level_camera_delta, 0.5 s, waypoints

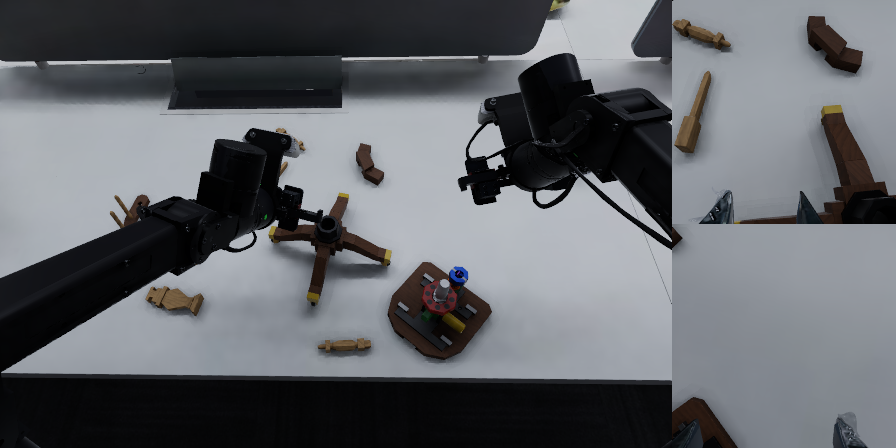R 219 542 411, -9 91 41, 98 0 21, 64. L -95 585 429, 28 68 68, 94 -4 -34, 30. Camera 707, -2 84 54, 100 3 0

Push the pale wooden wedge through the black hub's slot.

R500500500500500500501 L437580570515512499499
